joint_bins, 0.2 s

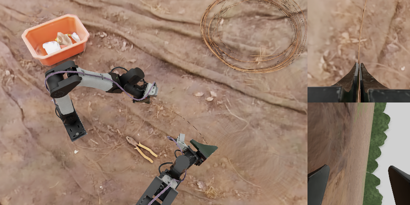R joints 24 122 47 66 13 -88, 497 -171 206, 97 18 -15, 15 3 99, 87. L joints -8 98 47 5 26 21, 380 192 156, 54 -52 -66, -66 -75 5, 2. Camera 161 -242 1381, 18 32 -93, 87 -50 0

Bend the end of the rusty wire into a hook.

126 150 145 133 124 128 255 117 125 137 121 106 110 1
